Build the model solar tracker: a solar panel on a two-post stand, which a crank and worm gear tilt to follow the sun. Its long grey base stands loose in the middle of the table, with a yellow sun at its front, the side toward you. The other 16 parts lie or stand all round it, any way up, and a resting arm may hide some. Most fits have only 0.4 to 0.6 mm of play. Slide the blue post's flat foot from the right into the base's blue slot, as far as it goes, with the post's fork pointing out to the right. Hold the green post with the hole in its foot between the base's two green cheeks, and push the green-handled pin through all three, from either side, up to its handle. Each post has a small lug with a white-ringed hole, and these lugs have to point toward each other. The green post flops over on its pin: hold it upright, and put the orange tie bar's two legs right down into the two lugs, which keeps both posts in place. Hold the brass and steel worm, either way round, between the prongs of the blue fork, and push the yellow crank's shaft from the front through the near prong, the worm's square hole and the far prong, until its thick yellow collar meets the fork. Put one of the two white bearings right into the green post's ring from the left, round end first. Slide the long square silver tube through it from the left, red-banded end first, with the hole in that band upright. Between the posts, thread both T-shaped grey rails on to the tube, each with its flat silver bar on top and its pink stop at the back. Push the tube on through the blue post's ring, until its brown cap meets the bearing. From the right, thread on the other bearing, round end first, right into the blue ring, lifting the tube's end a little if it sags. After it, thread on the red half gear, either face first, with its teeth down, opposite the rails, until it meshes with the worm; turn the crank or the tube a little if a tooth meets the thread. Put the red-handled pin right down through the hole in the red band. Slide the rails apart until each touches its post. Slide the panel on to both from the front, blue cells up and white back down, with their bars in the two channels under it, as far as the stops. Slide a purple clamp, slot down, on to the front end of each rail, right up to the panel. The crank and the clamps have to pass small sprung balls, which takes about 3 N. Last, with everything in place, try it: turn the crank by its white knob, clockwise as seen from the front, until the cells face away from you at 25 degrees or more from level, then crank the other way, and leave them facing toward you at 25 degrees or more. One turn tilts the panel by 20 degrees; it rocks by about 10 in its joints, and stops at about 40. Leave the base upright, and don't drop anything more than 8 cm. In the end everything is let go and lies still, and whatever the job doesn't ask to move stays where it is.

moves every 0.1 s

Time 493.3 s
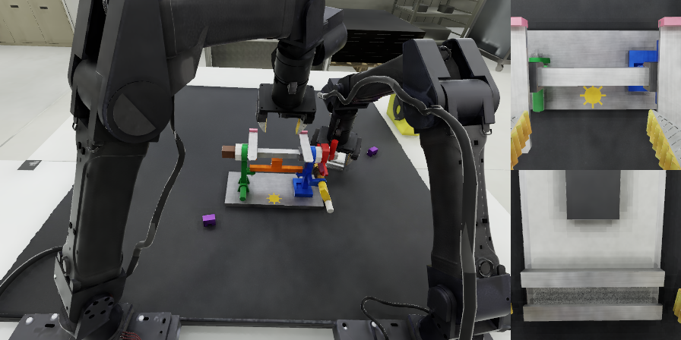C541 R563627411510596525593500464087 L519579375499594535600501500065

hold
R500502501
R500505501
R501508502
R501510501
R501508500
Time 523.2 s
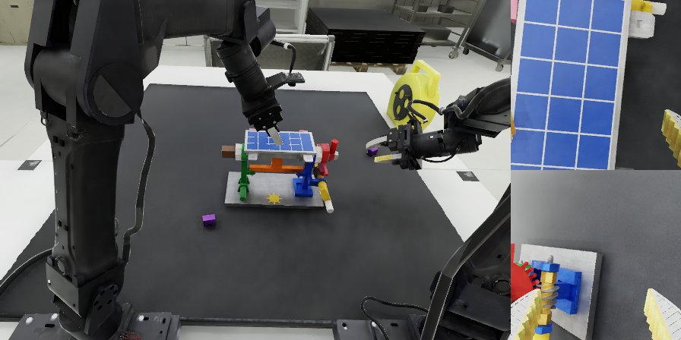C541 R579603388430556545567573514055 L517581375545589503513497401080

R528517531519493481500 L491494470495474514483
R529518531518492481500 L486502468494472515487
R529518531517492481500 L483508469495471515485
R529519531517493480500 L480510470497470515491
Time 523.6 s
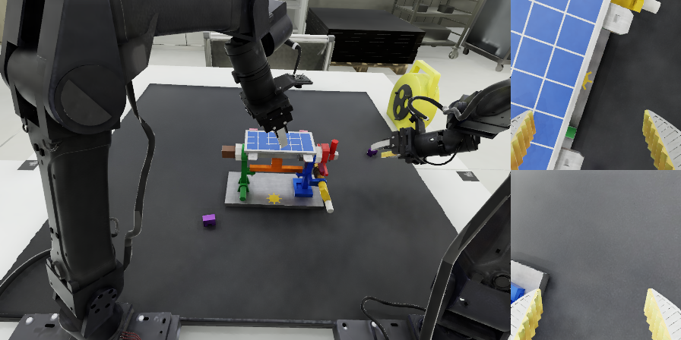C541 R587608397438559551578555531055 L516580366534594508536495407058

R529519531517493480500 L479510472499469514494
R529520531516493480500 L477510473500469513500
R530521532516493479500 L477511476503469512500
R530521531515493479500 L477512479505469511500
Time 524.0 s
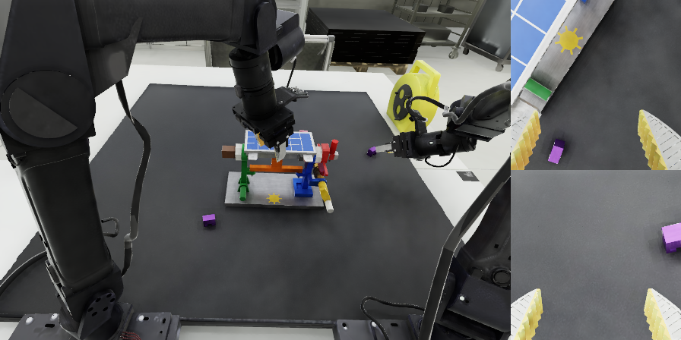C541 R596613405446561558584532545055 L513582358521597513559498419054

R528522531514493479500 L477512481507469510500
R527523532514494479500 L475512483508469509500
R519524531512495482500 L474513485509469507500
R512525529509496486500 L474513486511469506500
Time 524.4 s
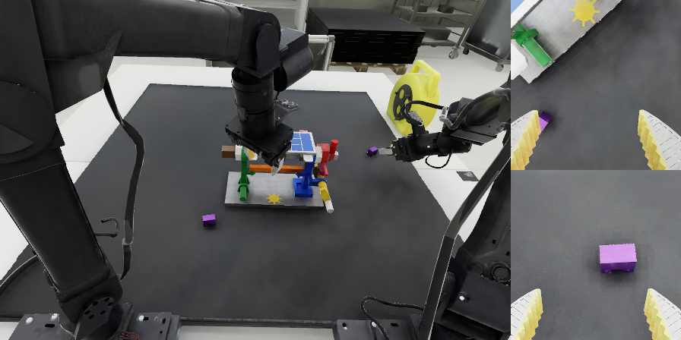C541 R603619414455562564585507552055 L508586352510597522578506437054

R506519521504497491500 L473514487512469505500
R503513513502498495500 L473515488513469504500
R499506510501498497500 L472516490515470503500
R498505509 L472516491516471502500
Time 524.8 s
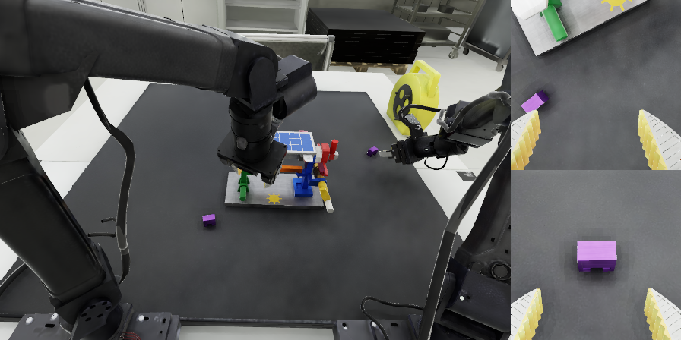C541 R605621416458563565584501553055 L504591348501594533591513460054

R498505509 L471517493517471500500
R497507508 L470518494518472499500
R496507505 L469521495518473498500
R496505503 L468523496519473497500
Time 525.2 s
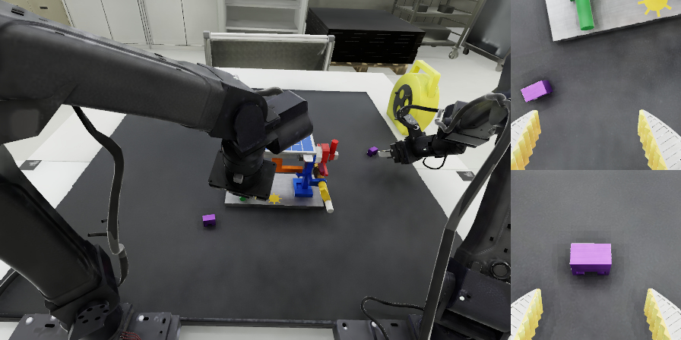C541 R605623418458563565584501554055 L499598345496589545598512485054

R497501502 L466526497519474496500
R499499502 L465529498520475495500
L464530499518479496500
L465528500515482498500
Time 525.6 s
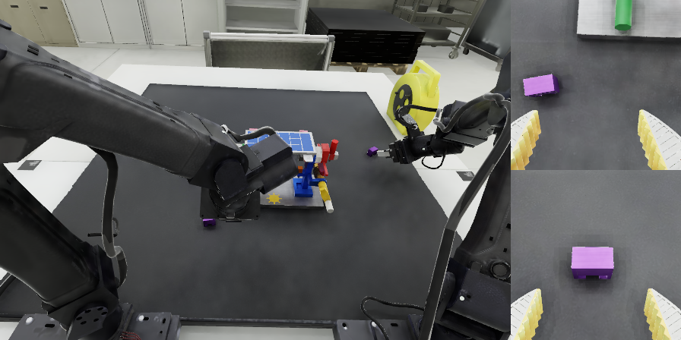C541 R605623418458563565584500554055 L492609345492582557600504508054

L467524500513486499500
L471519500511489500500
L474514498508492502500
L477512498507494503500
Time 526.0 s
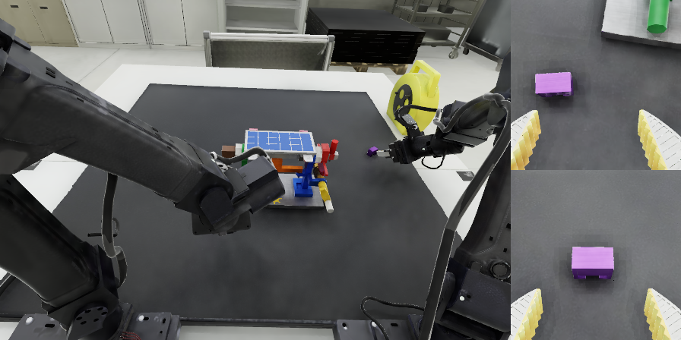C541 R605623418458563565584501555055 L488615345491578562599499516054

L479512499506496504500
L479512498505496505500
L478512498504496506500
L478512498504496505500
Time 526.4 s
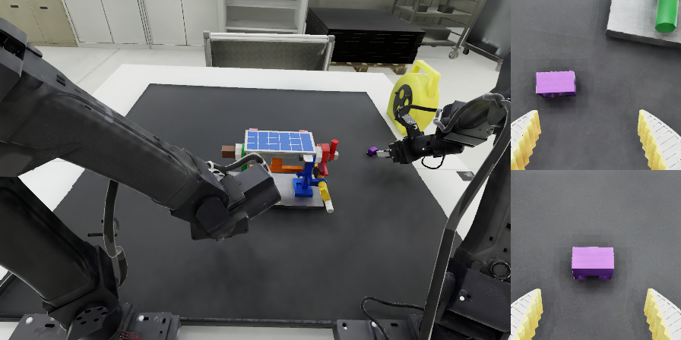C541 R605623418457563565584501555055 L487617345491577563598497518054

L478512498504497505500
L477512498504497506500
L478510498503497506500
L479508498503497506500
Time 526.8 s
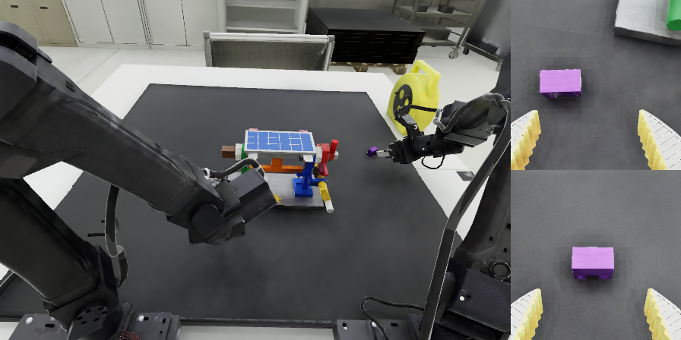C541 R605623418457563565584501555055 L486620346491577564598496519054

L481505498503497506500
L482505497503498507500
L482504497503498506500
L482504498503498506500
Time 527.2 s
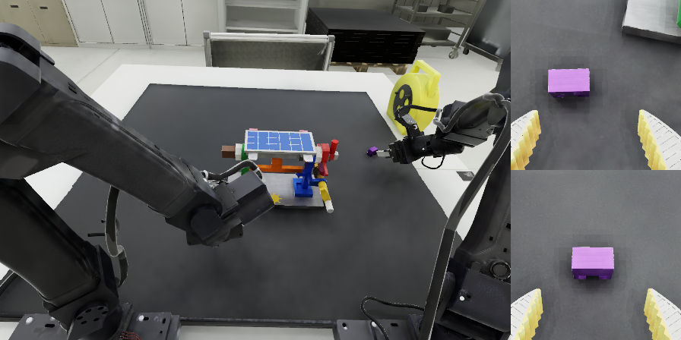C541 R605623418458563565584500555055 L483621345489576564598498519054

L487502499503498505500
L493499500503499503500
L496499500
L498501499
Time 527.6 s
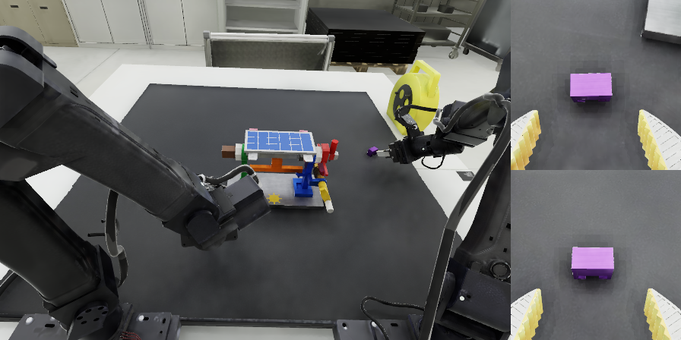C541 R605623418458563565584500555055 L481621345485574566598501521054

hold
hold
hold
R497505505500501500495 L501506504499499499500
R494509509500501500495 L500511508
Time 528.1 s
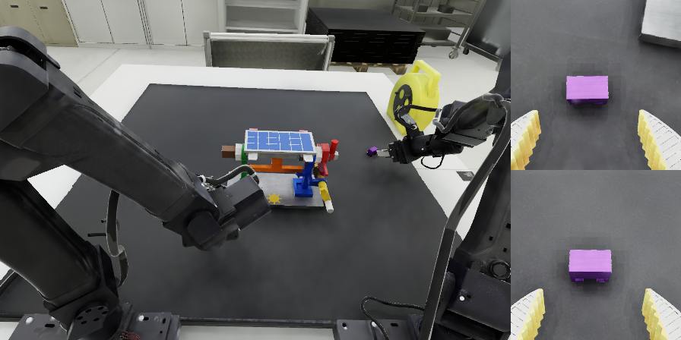C541 R604623419458563565584499555051 L481621346486573567598499522054

R492511509 L498513508
R494509509 L496513507
R497505509 L497512505497501502500
R499504508 L497511504497502502500
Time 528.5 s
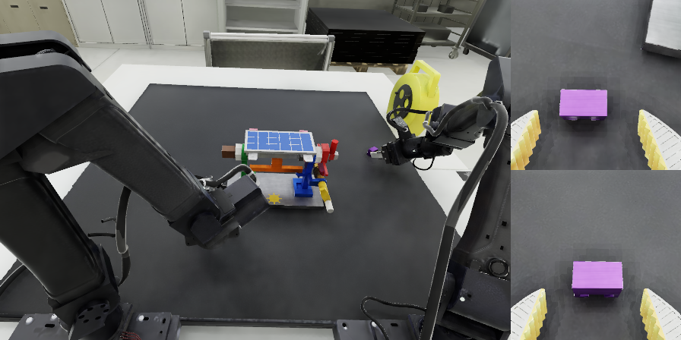C541 R602627422458563565584500555050 L481624349485573567597498524054

R499503506 L497509503497502502500
R498504506 L497509503497502502500
R498503507 L498509504497502501500
R498503507 L498510504497502502500
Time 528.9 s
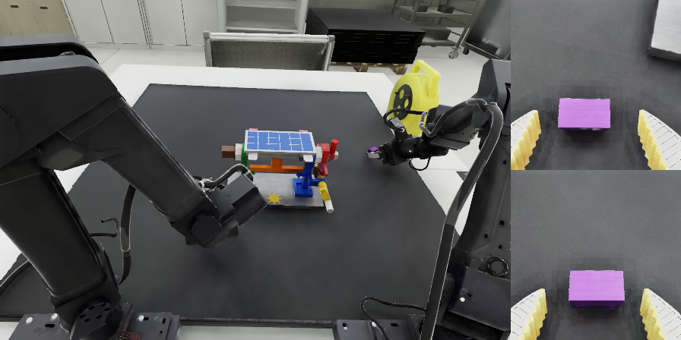C541 R601629424458563565584500555050 L480626351485573567597498524054

R499502505 L498508502497502502500
R500501503 L499506500497503502500
R501499502 L499504499497502501500
R502498502 L499504499497502501500
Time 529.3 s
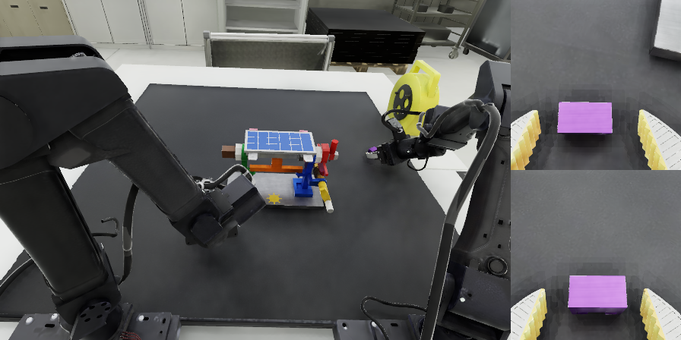C541 R600629424458563565584500555050 L480627351485573567597499523054

R501498502 L499504499497502501500
R501498502 L499504499497502501500
L500503499
L501502499
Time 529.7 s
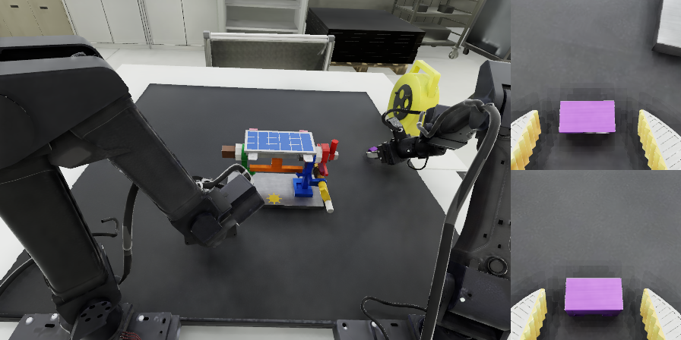C541 R600629425458563565584500554050 L480628351485574566597500522054

hold
hold
hold
R500500500500500501460 L500499501500499500460
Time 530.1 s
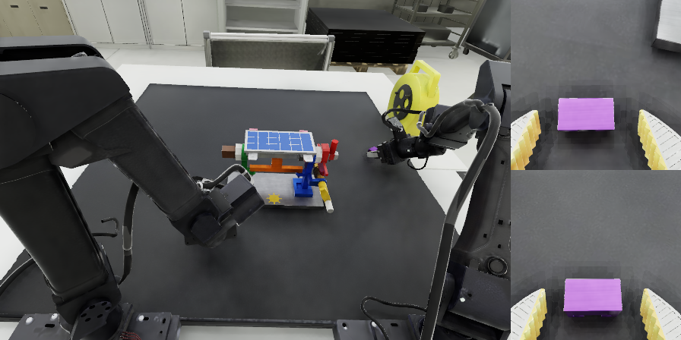C541 R600629425458563565584500554040 L480628351485575565598500522043

R500500500500500501460 L500499501500499500460
R500500499500500500471 L500499501501500500468
R500500499500500500474 L501499501501500499473
R500500499500500500474 L500499501500500500473
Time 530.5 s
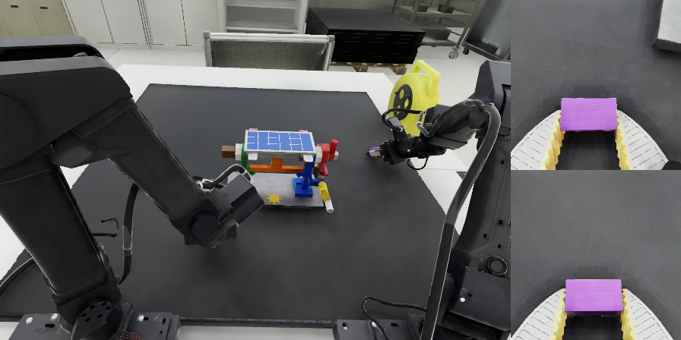C541 R600629425458563565584501554027 L480628351485575565598500522028

R500500499500500500474 L500499501500500500473
R500494499 L501493500
R500488499 L502487500
R500477499 L503475501
R500466499 L508464504502500496490
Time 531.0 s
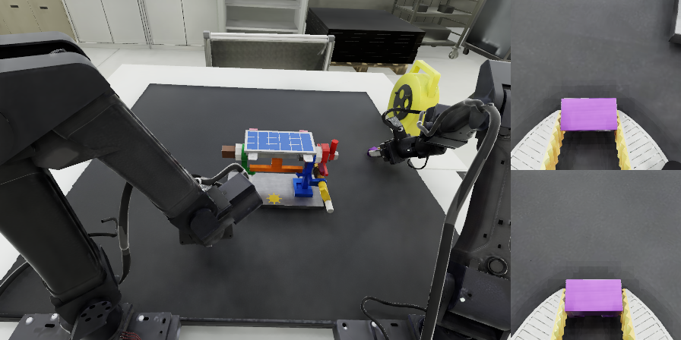C541 R600629424458564564584503554027 L477626349482576562597506522028

R501466500 L512469507504500494490
R502468505505500498490 L512480507504500494490
R503471506505500498490 L508491504502500497490
R502475505504500498490 L506493503
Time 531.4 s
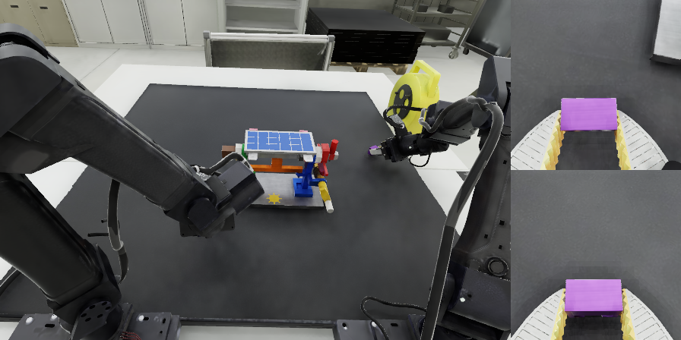C541 R600627423457565563584504554027 L479621350484575564598502522028

R503475505504500498490 L507493503502500497490
R502476505504500498490 L507493503502500497490
R502478505505500498490 L506494502
R502486503503500499490 L504494502
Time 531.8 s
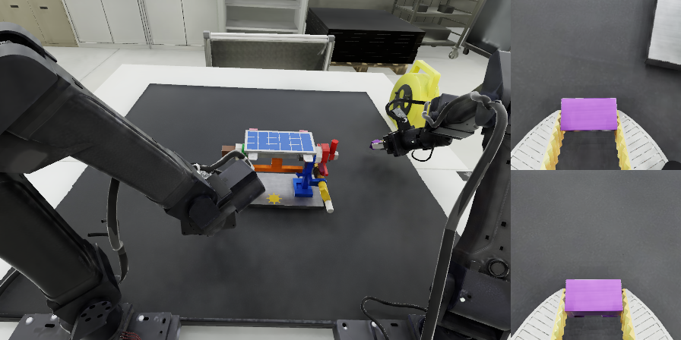C541 R600621425458563565584501554027 L480620351485575565598501522028

R501496501 L502496501
L501498501
R500503499
R500503499
R500503499
R500502499
R500503499
R500502499
R500502499
R500502499
R500502499
R500502499
R500502499
R500502499
R500502499
R500502499
R500502499
R500502499 L506491501500501500490
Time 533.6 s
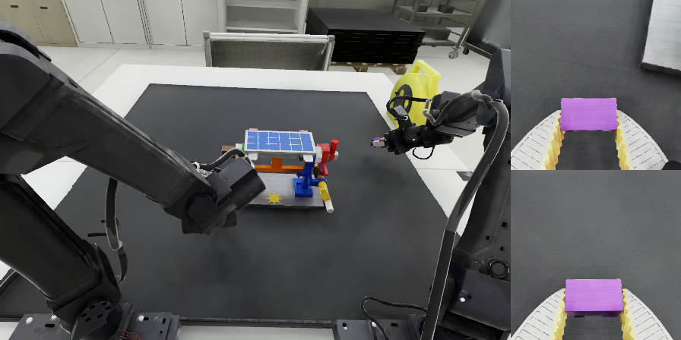C541 R600620425458563566584500554027 L480619351485575565598501522028

R500502499 L511481503500502500490
R500502499 L524468507500505498490
R500502499 L533460509501508497490
R500502499 L539458508501510498490
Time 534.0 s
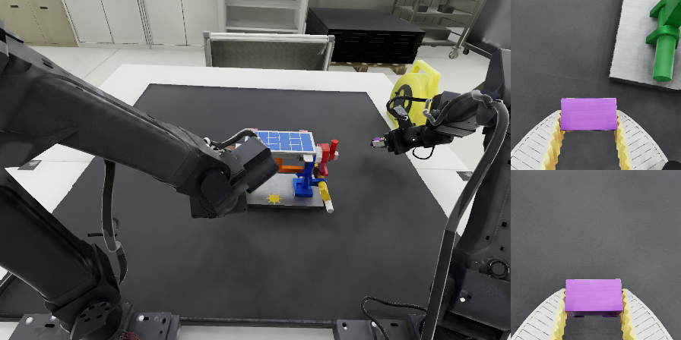C541 R600620425458563566584500554027 L487609353488575565598500518028

L540458507500512500490
L539460507500513500490
L538463508499513501490
L529474509499512503490
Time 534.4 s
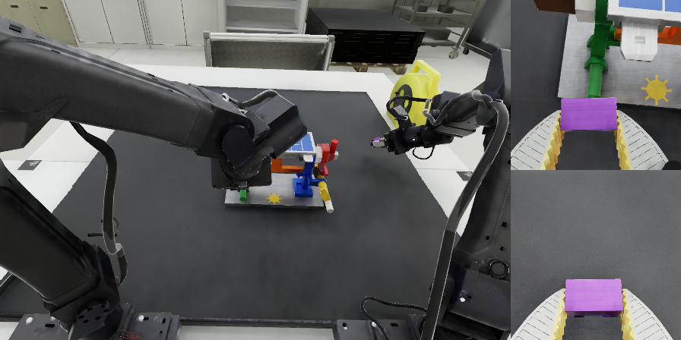C541 R600620425458563566584500554027 L499593357497574567600497508028

L523483512499510503490
L512495508498507504490
L506502503498505504490
L501506501498503504490
